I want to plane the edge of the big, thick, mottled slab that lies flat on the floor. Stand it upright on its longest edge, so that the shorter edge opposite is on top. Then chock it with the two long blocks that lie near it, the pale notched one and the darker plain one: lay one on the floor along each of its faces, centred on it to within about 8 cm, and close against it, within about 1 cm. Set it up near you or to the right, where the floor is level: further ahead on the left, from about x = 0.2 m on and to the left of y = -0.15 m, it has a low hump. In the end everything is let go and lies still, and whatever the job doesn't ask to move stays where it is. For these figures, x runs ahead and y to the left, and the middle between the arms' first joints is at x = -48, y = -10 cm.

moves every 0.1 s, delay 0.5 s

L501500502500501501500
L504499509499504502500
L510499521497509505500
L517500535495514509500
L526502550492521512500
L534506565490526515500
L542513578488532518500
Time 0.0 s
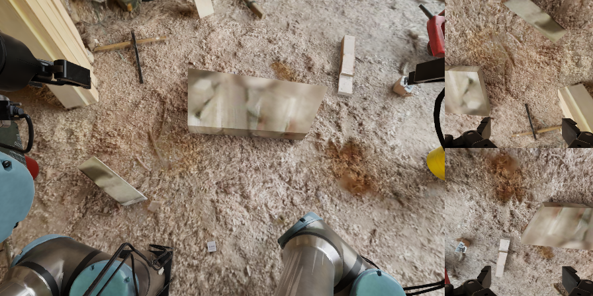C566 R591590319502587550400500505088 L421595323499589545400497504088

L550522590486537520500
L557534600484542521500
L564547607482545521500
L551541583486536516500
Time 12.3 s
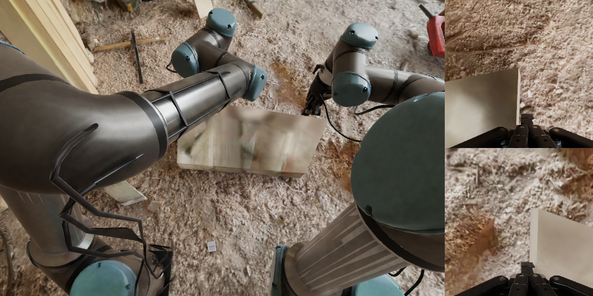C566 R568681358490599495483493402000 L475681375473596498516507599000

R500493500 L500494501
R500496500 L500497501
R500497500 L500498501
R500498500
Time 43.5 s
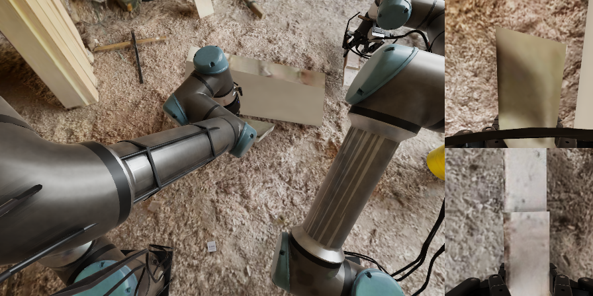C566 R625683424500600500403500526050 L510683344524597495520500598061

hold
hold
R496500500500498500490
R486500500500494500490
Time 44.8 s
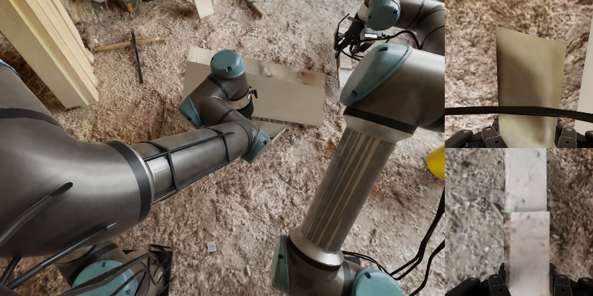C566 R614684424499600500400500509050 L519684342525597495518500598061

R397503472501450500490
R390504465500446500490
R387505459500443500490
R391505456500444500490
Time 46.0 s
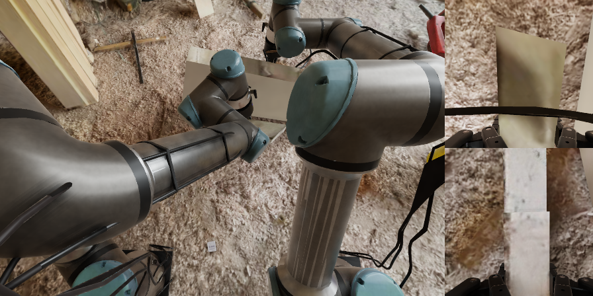C566 R538687404500600499463499407050 L518684342525597495518500598061

R498499499
hold
hold
hold
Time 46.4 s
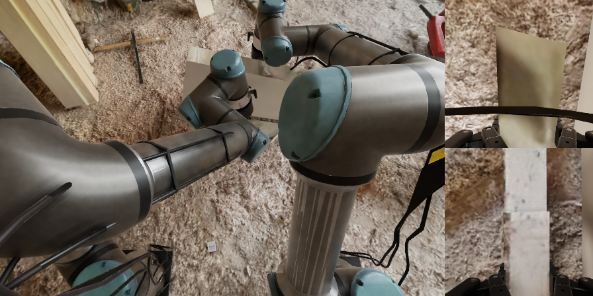C566 R529688399500600500481500402050 L518684342525597495518500598061

hold
hold
hold
hold
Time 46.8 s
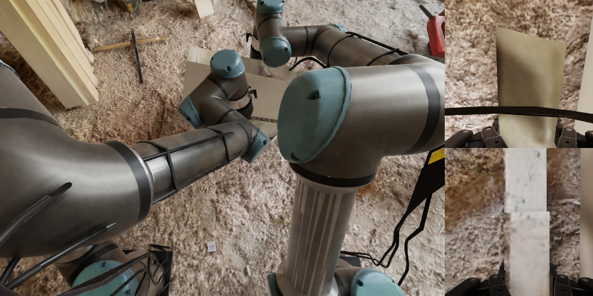C566 R528688398500600500482499402050 L518684342525597495518500598061

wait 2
R499506502 L499505501
R498512504 L497511501
R497512504 L496512502
R498515503 L496514501
R498514501 L497513501
R499512500 L498511501
R499510500 L498509500
R499508499500501500521 L499506500500501500522
R499507499500501500521 L499504500500501500522
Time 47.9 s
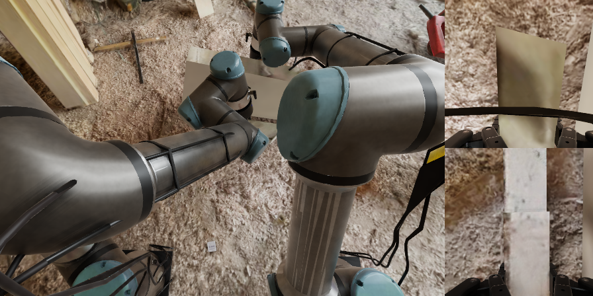C566 R528689399500600500482500402050 L518686342525597495518500598061

R500505499500501500521 L499503500500501500522
R500505499500500500521 L499502500500500500522
R500504498499500500519 L499502500500500500522
R500504498 L499501500500500500508
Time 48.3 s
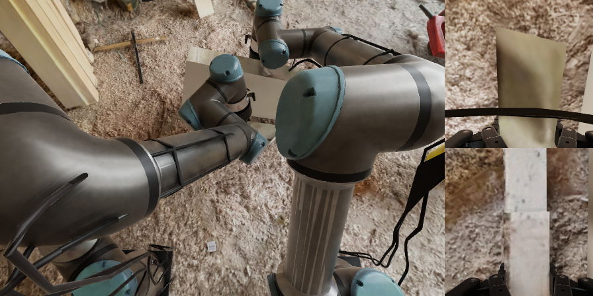C566 R528691400500600500482500402050 L518688342525597495518500598061

R500503498
R500502499
hold
hold
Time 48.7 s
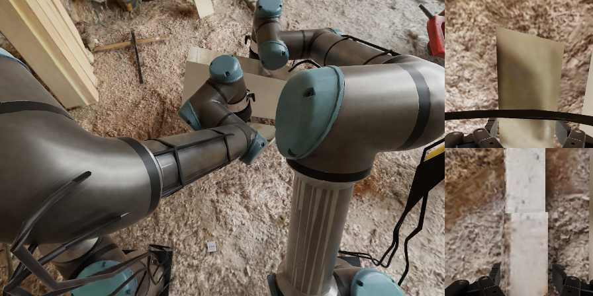C566 R528691400500600501481501402069 L518689342525597495518500598079

hold
R500498501
hold
R500495500 L500494500
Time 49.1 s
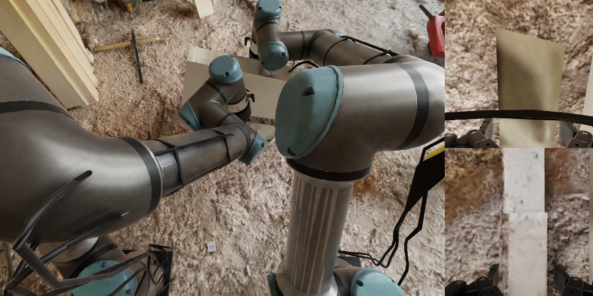C566 R528692399500600500481500402071 L517689342525597495518500598083

R500491500 L500488500
R500487500 L500482500
R500483501 L501477501
R500481501 L501475501
R500481501 L501474501
R500482500 L501476500
R501487505501496500500 L499482494499496500500
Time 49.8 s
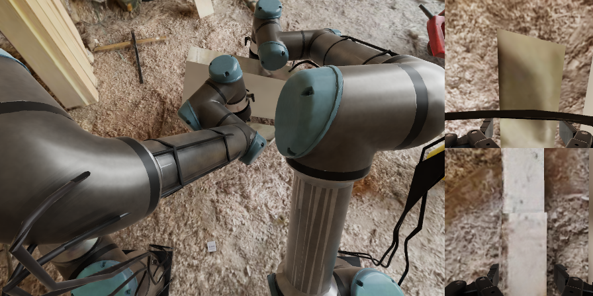C566 R528692399500600499481499402071 L517688342525597495519500598083

R502491510501492500500 L498488489498492500500
R503494515501488500500 L497493483497488500500
R504496519500486500500 L496497478496486501500
R504500516500488500500 L496498481497488501500
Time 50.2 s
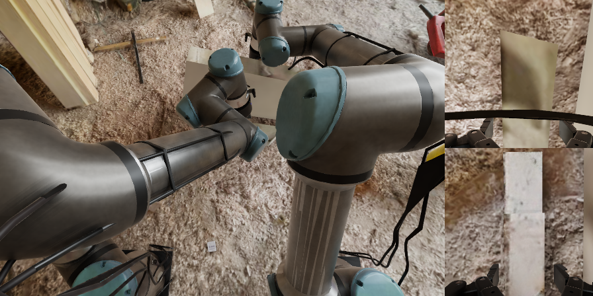C566 R528688399500600499481499402071 L517683342525597495519500598083

R505500517500487500500 L496498481497488501500
R505501517500487500500 L496499480497487501500
R505501519500486500500 L496499479497486500500
R505501520500485500500 L496499477496485500500
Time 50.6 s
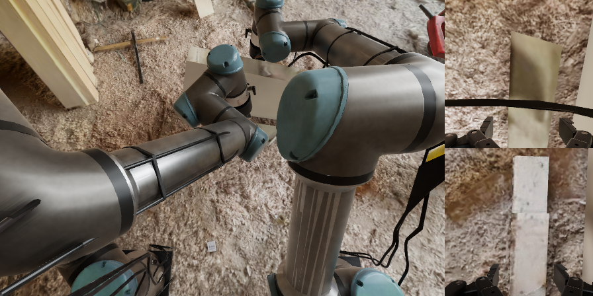C566 R528685401500600500487500401071 L517679340525597495513501599083

R504501517500488500500 L497499481497488500500
R503501512500468500500 L498499486492469502460
R502501507500448500500 L499499492487449503460
R502501504500428500500 L500499496482431504460
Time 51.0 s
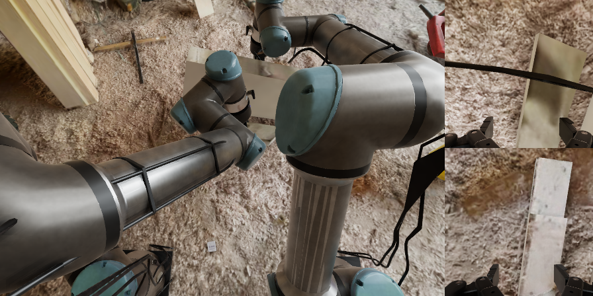C566 R529685406500600500498500400071 L516679335525597495503505600083

R502501502500415500500 L500499498479418504490
R501501501500408500500 L500499499477411505464
R501501500500404500500 L500499499476407505479
R501506499500423500500 L500505500481426504494
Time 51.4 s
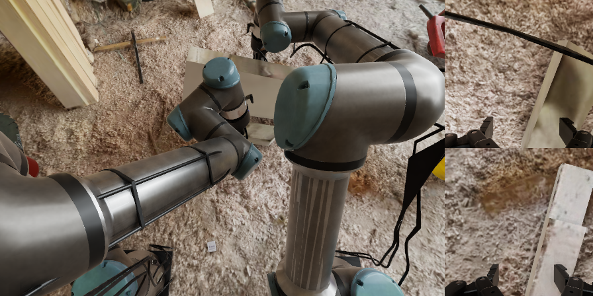C566 R529685410500600500514500401071 L515679331525597495487508599083

R501511499500442500500 L501511501486444503500
R501516499500461500500 L501517501490462502500
R501519498500476500500 L501522501494477501500
R501521498500486500500 L500524501496486501500
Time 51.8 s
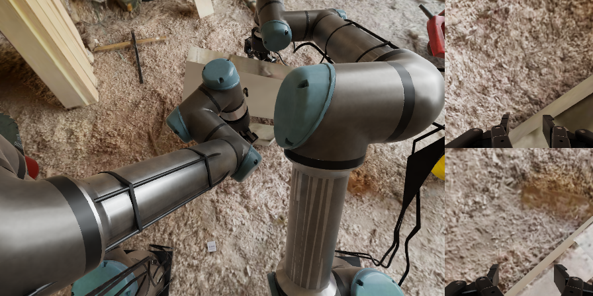C566 R529685410500600500569500427071 L515679330525597495434521572044

R501518498500492500500 L500521501498492500500
R499514492500496500500 L501515506499495500500
R498509487 L502510511
R497506482 L503505516
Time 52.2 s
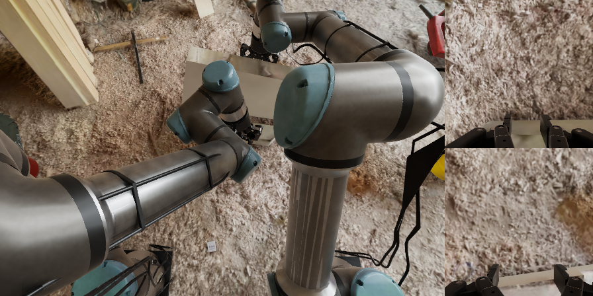C566 R529687410500600500596500472071 L515681330525597495407526527040

R496502478 L504502520
R495500477 L505501522
R496500480 L504501518
R496499480 L504500518
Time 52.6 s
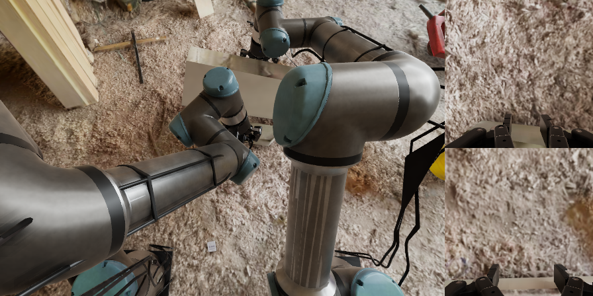C566 R529691410500600500598500481071 L515686331525597495405526518040

R495499479 L504500519
R495499478 L504500520
R495499476 L504500522
R495499476 L504500522
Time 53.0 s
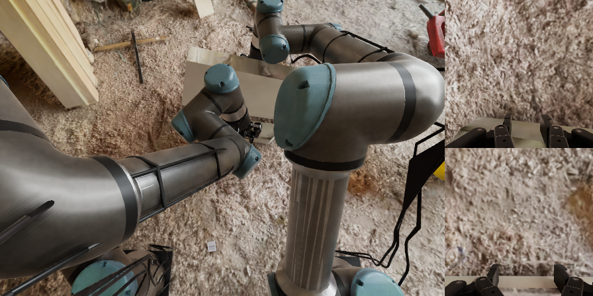C566 R529692405500600500598500481071 L516687335526597495405526517040

R496499480 L503500518
R496499484 L503500515
R497499486 L503500513
R497499489 L502500511
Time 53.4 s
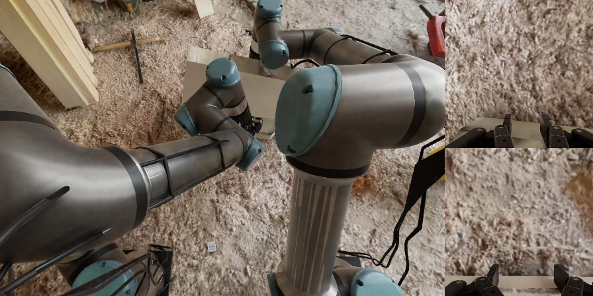C566 R528692400500600500598500481071 L517687339526597495405526517040

R498499490 L502500510
R499498495 L501499505
R500496499 L500498501
R500491501498500500500 L500492498502500500500
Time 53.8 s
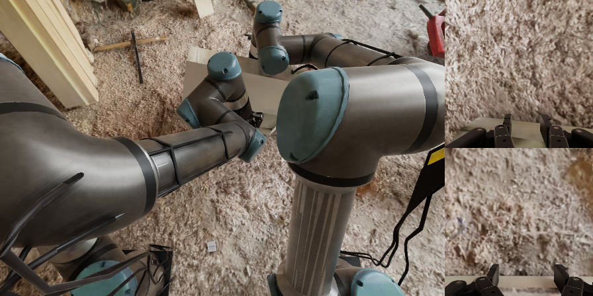C566 R527692396500600500598500481071 L517687343526597495405526517040

R500485502496500501500 L499486497504500499500
R500480503494500501500 L499480497507500499500
R501477503492500501500 L500477497508500498500
R502476503491500502500 L500475497509500498500
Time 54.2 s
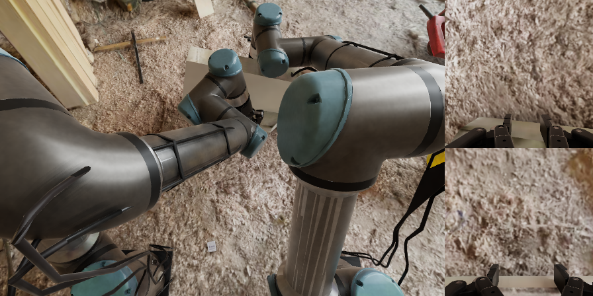C566 R527692394500600500598500481071 L518687346526597495405526517040

R502476503491500502500 L500475497509500498500
R502476503491500502500 L500475497509500498500
R501481502493500501500 L500480498508500499500
R501481502493500501500 L500480498508500499500
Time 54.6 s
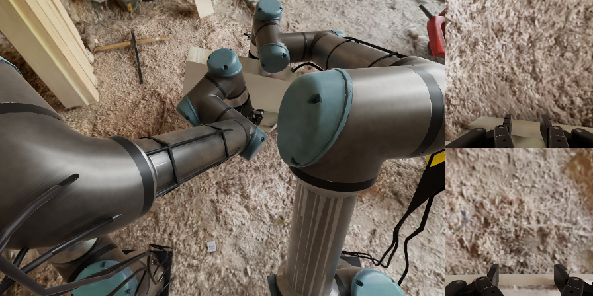C566 R526689394499600497598500482071 L517684345526597498405526518040

R501481502493500501500 L501479498508500499500
R501479502492500502500 L501478498508500498500
R501477502492500502500 L501476498508500498500
R501476502491500502500 L500475497508500498500
